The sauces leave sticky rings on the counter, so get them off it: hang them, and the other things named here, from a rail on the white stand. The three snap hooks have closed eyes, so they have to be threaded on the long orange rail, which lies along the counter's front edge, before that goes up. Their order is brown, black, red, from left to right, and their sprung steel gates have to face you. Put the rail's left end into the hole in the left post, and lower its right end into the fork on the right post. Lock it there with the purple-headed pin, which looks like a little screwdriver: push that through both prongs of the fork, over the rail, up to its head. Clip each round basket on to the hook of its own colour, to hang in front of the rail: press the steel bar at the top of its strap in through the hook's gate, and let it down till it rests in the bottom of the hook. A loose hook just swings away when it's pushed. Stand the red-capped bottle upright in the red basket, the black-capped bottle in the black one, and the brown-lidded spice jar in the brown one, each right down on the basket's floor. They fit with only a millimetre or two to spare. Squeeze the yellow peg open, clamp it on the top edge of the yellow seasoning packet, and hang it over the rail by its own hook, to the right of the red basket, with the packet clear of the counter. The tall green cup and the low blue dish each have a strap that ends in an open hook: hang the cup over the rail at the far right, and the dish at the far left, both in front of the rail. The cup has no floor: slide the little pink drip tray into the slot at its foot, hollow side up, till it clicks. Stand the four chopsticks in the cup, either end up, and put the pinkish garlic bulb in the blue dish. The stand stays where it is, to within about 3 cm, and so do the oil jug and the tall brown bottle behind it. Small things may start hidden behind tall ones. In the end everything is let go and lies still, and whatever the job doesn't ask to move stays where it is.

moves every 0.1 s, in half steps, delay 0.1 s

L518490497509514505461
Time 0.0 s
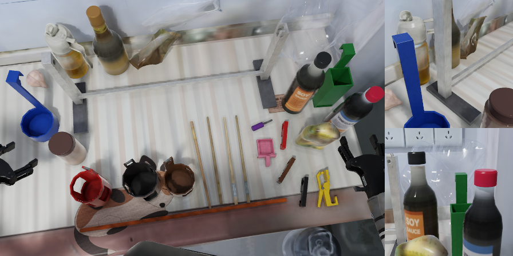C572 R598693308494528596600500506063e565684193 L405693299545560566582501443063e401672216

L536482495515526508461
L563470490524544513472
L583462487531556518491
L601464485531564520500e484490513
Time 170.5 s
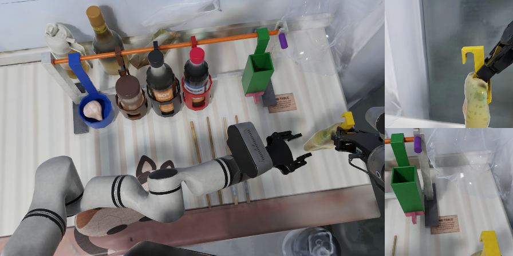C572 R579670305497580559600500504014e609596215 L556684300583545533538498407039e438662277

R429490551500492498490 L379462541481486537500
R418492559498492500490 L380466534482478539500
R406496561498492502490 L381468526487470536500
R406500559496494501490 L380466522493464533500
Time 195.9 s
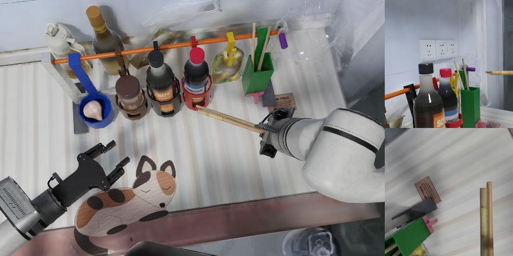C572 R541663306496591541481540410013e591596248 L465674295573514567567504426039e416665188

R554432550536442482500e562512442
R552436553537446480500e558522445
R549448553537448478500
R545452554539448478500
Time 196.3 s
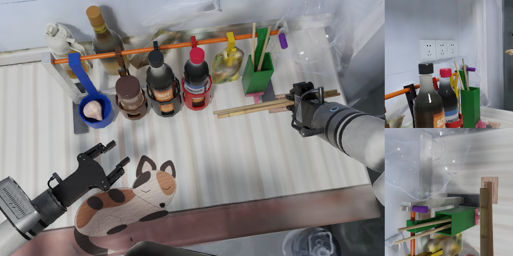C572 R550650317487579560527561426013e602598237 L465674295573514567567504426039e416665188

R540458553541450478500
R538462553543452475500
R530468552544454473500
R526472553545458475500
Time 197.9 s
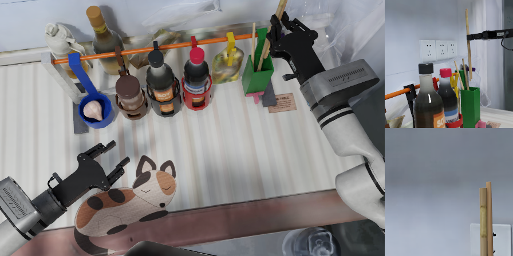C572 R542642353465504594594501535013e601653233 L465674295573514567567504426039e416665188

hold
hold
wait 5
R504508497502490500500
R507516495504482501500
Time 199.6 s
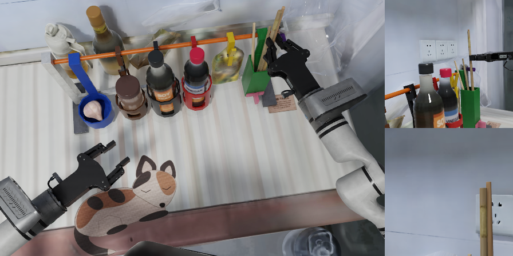C572 R543659352457504590590496543013e602655228 L465674295573514567567504426039e416665188

R500552498498500498500
R500544498
R500534498
R500536500
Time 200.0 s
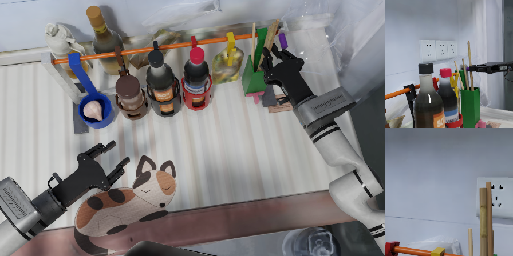C572 R543668352457505590590496543013e600658228 L465674295573514567567504426039e416665188

R500532500498500498500
R498532498
R500530500
R500530500
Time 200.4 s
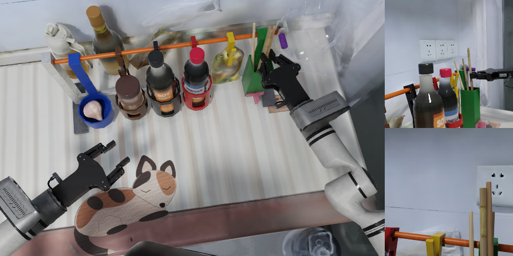C572 R543674352457506590590496543013e599660228 L465674295573514567567504426039e416665188

R500518498500500498516
R499508496500500498516
R502504498500500500512
R502504500
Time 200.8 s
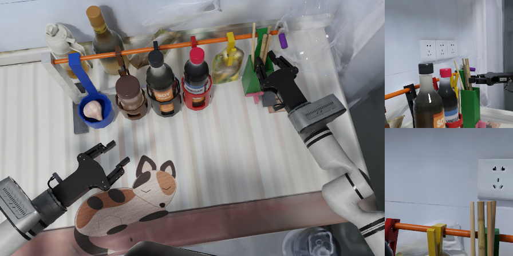C572 R543676352457506590590495543028e598661228 L465674295573514567567504426039e416665188

R502504500
hold
hold
hold
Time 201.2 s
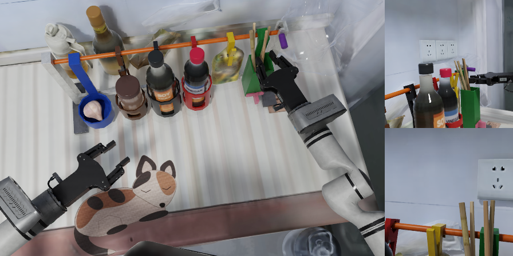C572 R543676352457506590590495543028e599661226 L465674295573514567567504426039e416665188

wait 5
R509500480
R518498461
R537496438500500500532
R551496424500500498532
R556498419498502498521
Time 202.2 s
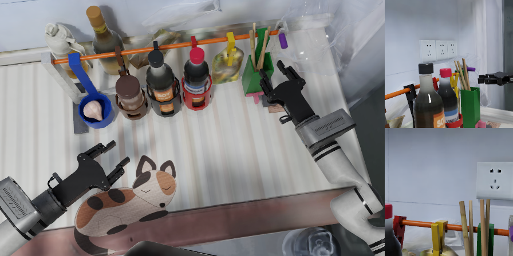C572 R548675340456506590590495544056e603659217 L465674295573514567567504426039e416665188

R556498419498502498505
R545496437
R536498454
R516498475
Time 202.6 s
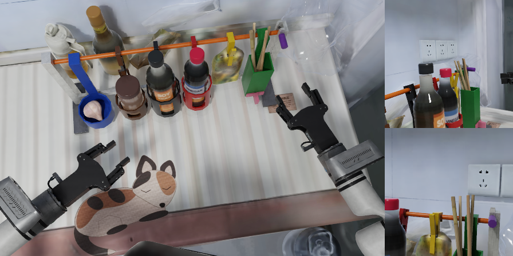C572 R557675327457507590590495543060e608654204 L465674295573514567567504426039e416665188

R507500491
hold
hold
hold
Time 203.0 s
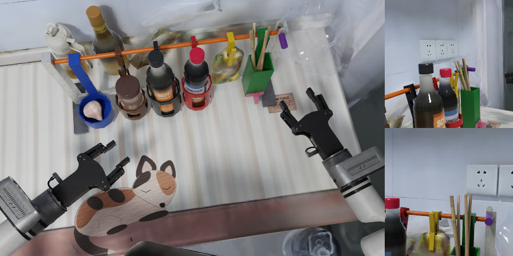C572 R558675326457507590590495543060e609653202 L465674295573514567567504426039e416665188

hold
hold
hold
hold
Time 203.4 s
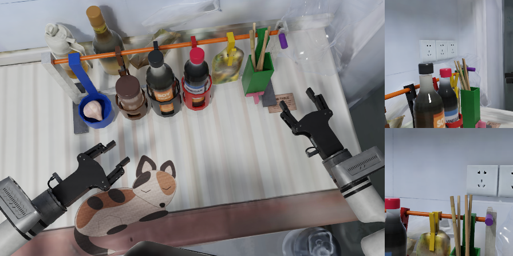C572 R558675326457507590590495543060e609653202 L465674295573514567567504426039e416665188

hold
hold
hold
hold
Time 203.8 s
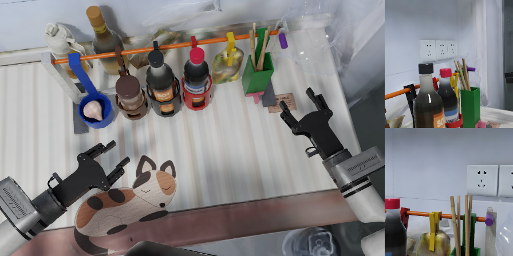C572 R558675326457507590590495543060e609653202 L465674295573514567567504426039e416665188

hold
hold
hold
hold
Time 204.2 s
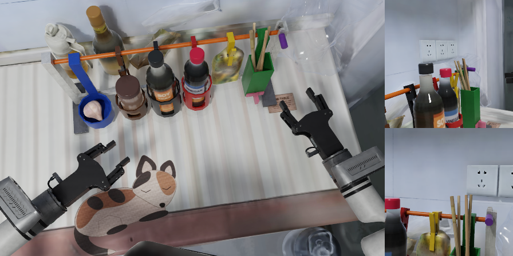C572 R558675326457507590590495543060e609653202 L465674295573514567567504426039e416665188

done
